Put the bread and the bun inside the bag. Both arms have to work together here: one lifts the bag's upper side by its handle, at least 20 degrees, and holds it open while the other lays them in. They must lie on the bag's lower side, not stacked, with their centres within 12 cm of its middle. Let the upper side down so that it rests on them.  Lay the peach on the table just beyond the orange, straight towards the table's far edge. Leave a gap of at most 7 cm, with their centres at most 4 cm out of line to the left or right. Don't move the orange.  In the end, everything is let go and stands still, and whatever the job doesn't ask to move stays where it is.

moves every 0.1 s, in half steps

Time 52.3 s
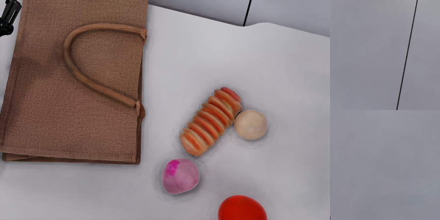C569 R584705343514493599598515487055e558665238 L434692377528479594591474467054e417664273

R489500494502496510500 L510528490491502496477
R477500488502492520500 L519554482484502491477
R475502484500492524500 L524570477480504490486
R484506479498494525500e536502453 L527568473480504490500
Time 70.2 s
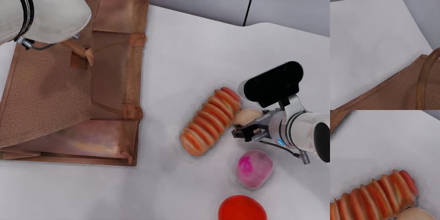C569 R541740336479590538588500547054e571637260 L450695360475589538557482580006e456584293

R499502496
R499504496
R499502496
R499502496
R499502496
R499502496
R499502496
R499502496
R499502496
R499502496
R499502496
R499502496
R499502496
R499502496
R495470497
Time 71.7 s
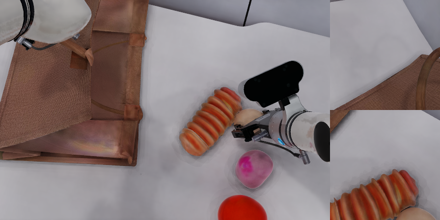C569 R541739335479590537588501547054e571636260 L450695360475589538557482580006e456584293

R489438498
R464418513507498503490
R438420518511498506490
R425450514511496506490
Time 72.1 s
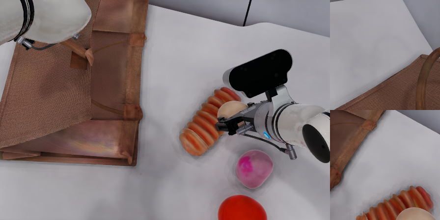C569 R531726335476589540589503546054e575629262 L450695360475589538557482580006e456584293

R431478513509498504490
R428492505505498505490
R444492504505496505490
R444494504505496505490
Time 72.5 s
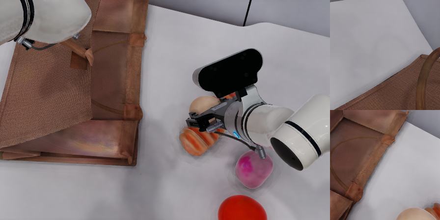C569 R519725336473586543588505546054e571629264 L450695360475589538557482580006e456584293

R436496504505498505490
R417494503505496507490
R443496502505496503490
R443496502505498503490
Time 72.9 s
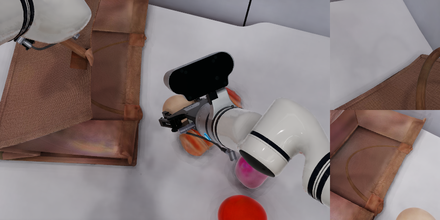C569 R507725336470584545588507547053e566631266 L450695360475589538557482580006e456584293

R434496504505500505490
R419494503505496507490
R445494502505496503490
R443496502505498503490
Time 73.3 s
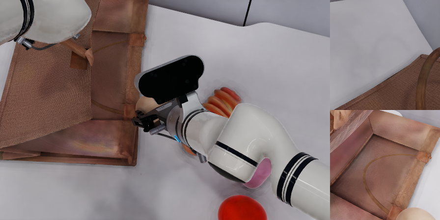C569 R495724336468582547588508547053e560633268 L450695360475589538557482580006e456584293

R432496505505500505490
R417494501505498507490
R445496500503498504490
R446504506503498506490
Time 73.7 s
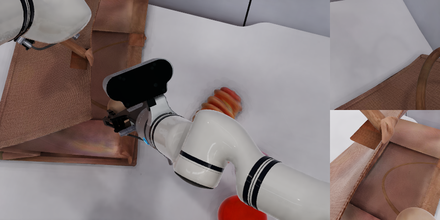C569 R483725337465580549588510547053e552637269 L450695360475589538557482580006e456584293

R440510517505500507490
R429512511505498507490
R448518516503498506490
R467522518503498506490
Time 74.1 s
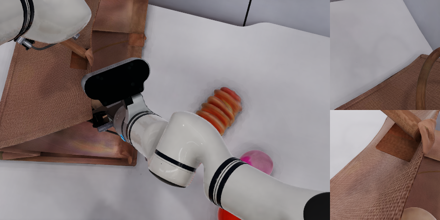C569 R474729341462577551587511548053e542640269 L450695360475589538557482580006e456584293

R479522518
R480518514501498504490
R482512512501500504490
R487506508
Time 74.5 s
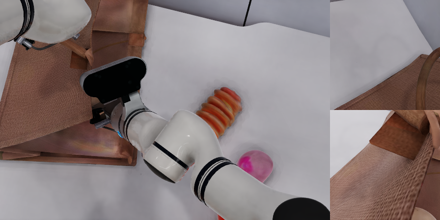C569 R472733343461576551587512548053e536642268 L450695360475589538557482580006e456584293

R489506504
R491506506
R491508506
R491508506
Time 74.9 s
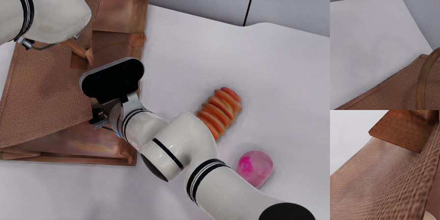C569 R471735344461576552587512548053e533644267 L450695360475589538557482580006e456584293

R491508506
R492502503501500504514
R494498501
R498496502
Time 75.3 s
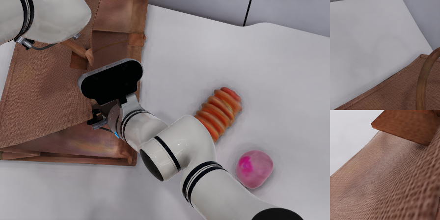C569 R470736344460576551586513549053e530645266 L450695360475589538557482580006e456584293

R501496504
R501496504
R501496506
R501498504
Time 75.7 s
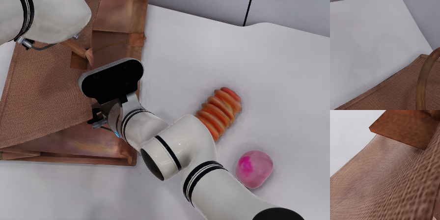C569 R470736345460576552586513549053e531645266 L450695360475589538557482580006e456584293

hold
hold
hold
hold
R501476496
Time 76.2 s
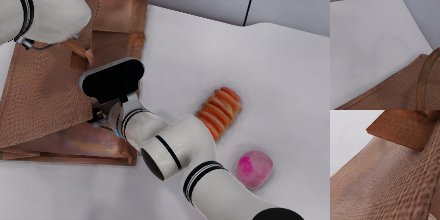C569 R469735344459576551587514547053e531644266 L450695360475589538557482580006e456584293

R506452491
R515462505505496495500
R519486513505498495500
R507500503
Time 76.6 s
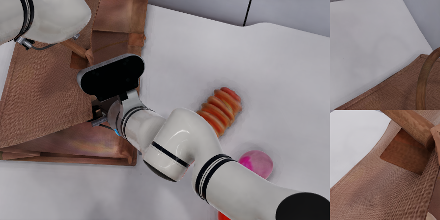C569 R470730344459575552586513549053e537640269 L450695360475589538557482580006e456584293

R504500501
R504500501
R504500501
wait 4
R500510502
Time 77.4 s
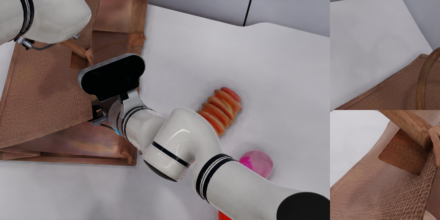C569 R471730344460575552587513549053e537640269 L450695360475589538557482580006e456584293

R499516504
R494518499
R489514498
R490512500
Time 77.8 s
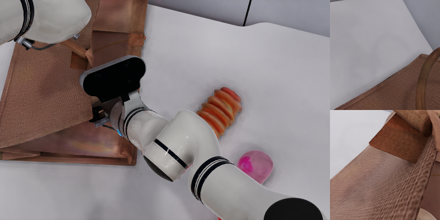C569 R471733345460576552587512549053e535642268 L450695360475589538557482580006e456584293

R492514501
R490512500
R491506498
R491500498
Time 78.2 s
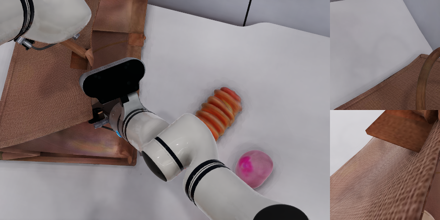C569 R471735345460576552587513548053e532644267 L450695360475589538557482580006e456584293

R496498501
R496498501
R496498499
R496500499
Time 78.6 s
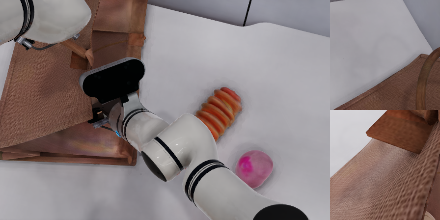C569 R470735345460576552587513548053e531644267 L450695360475589538557482580006e456584293

hold
hold
hold
hold
R505472493
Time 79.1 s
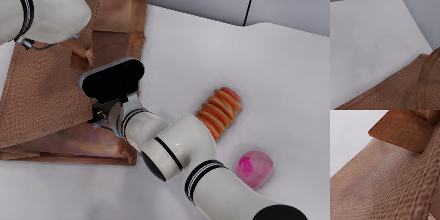C569 R469735344459576551587514547053e532644267 L450695360475589538557482580006e456584293

R510446486
R516488509505496495500
R512544522505498495500
R494546503
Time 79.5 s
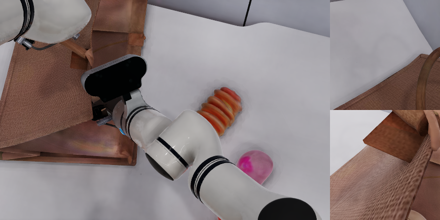C569 R471735345460575553586511550053e534641268 L450695360475589538557482580006e456584293

R488490482495504505500
R505446483
R514472508505496495500e522466520
R517518523507498493500
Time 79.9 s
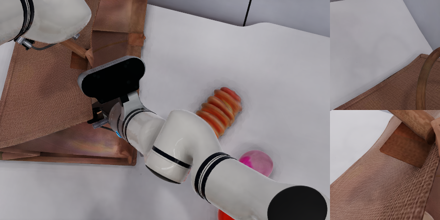C569 R471732344460575552587512549053e536638270 L450695360475589538557482580006e456584293

R498538509
R485530497
R498492490497504505500
R507456484
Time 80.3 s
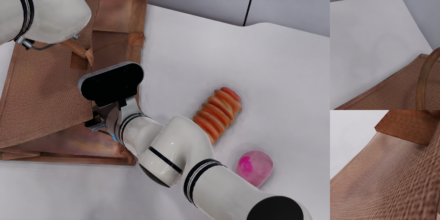C569 R469734342459576551587516546053e532640269 L450695360475589538557482580006e456584293

R515454503505494495500
R519480517507496493500
R509500504
hold
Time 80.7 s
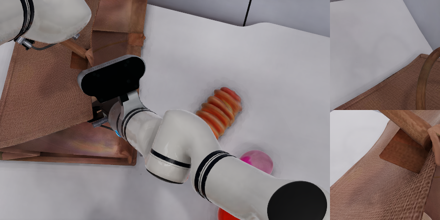C569 R471729343460575552587512548053e537635271 L450695360475589538557482580006e456584293

hold
hold
R510478490496512501500
R519454480494522501500
R535452481499526496500
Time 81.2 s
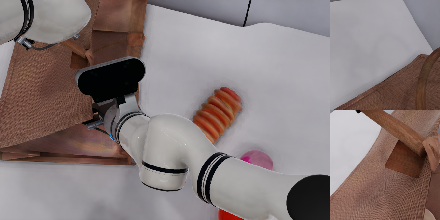C569 R472724339465577554591516537053e540633272 L450695360475589538557482580006e456584293

R547466477497536496500
R542482472495536497500
R536490475494536499500
R535498471494536499500
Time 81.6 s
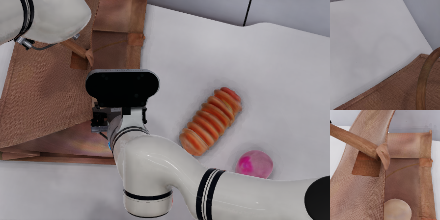C569 R480719334481579558598516510053e543634272 L450695360475589538557482580006e456584293

R535502467494536499500
R536502465494536499500
R536502463494536499500
R538504462492536499500
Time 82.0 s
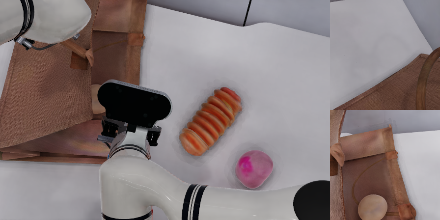C569 R488719327497582557597516482053e540636271 L450695360475589538557482580006e456584293

R538504462492536501500e482496501
R538504462494536501500e482494503
R537498467494536499500
R519500480496520499500
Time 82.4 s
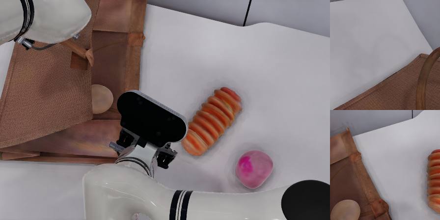C569 R495720321510584553589516458053e537636271 L450695360475589538557482580006e456584293

R517502481496516499500
R522500478496524501500
R525500479496522499500
R512502488498512498500e491486506
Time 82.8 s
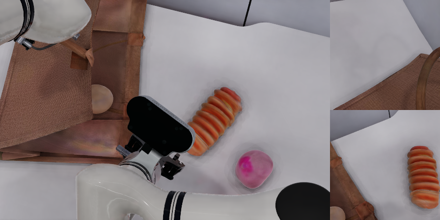C569 R499720317517586548583514446053e536637271 L450695360475589538557482580006e456584293

R510502490498510500500e491482508
R511496494498510500500
R515498493500512500500
R513498492500512500500
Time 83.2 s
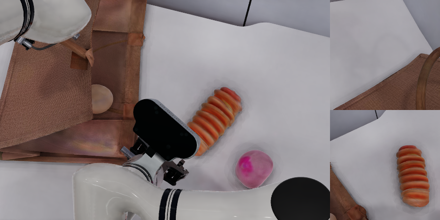C569 R502720314521586546577514438053e535634272 L450695360475589538557482580006e456584293

R510500490498510500500
R510502488498512500500e495488505
R511502492498510500500e493484505
R504498501
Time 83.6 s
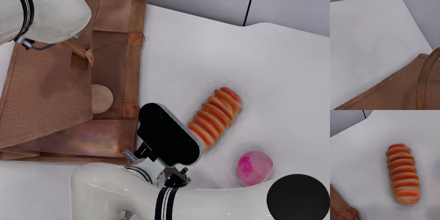C569 R503720312524587543573513433053e534633272 L450695360475589538557482580006e456584293

R503498504
hold
hold
R519514523502500498500
R534528542505500495500
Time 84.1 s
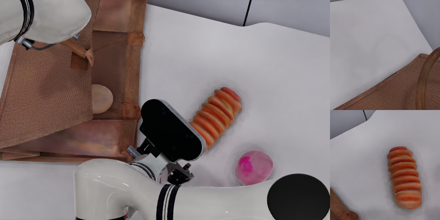C569 R506722315525586544574513434053e534633272 L450695360475589538557482580006e456584293

R534526539506502497500
R531528537504502497500
R537534544
R531528535504502497500
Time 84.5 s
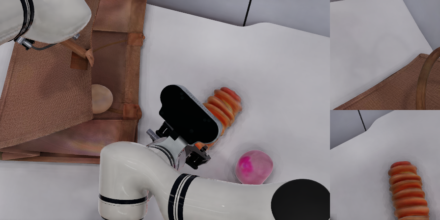C569 R513727324527584546573513433053e535635271 L450695360475589538557482580006e456584293

R525532528e493506497
R519536527504500497500e487508496
R517528527
R505528515
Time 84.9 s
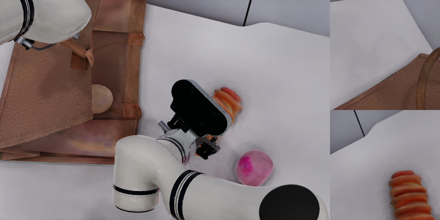C569 R517734330529583548573513433053e534637270 L450695360475589538557482580006e456584293

R505530507502500498500
R502528502
R498524498
R500518500
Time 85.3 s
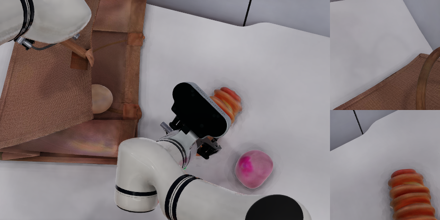C569 R518738331530582549573513433053e531640269 L450695360475589538557482580006e456584293

R502516502
R502516502
R502516500
R500514500
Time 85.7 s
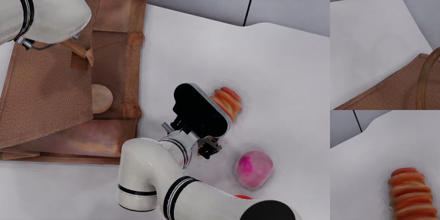C569 R519741332530582549573513433053e530642267 L450695360475589538557482580006e456584293

R500510498500500500460
R499506496500500500460
R499504496500500500460
R499504496500500500460
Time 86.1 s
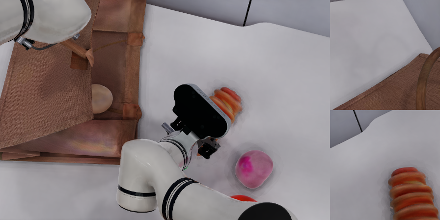C569 R519741332530582549573513433045e529642267 L450695360475589538557482580006e456584293

R499504496500500500460
R499502496e497492505
Re497492505
hold
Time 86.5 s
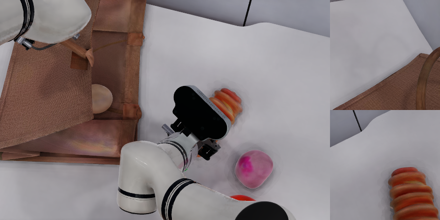C569 R519741332530582549573513433045e529642267 L450695360475589538557482580006e456584293

hold
hold
hold
hold
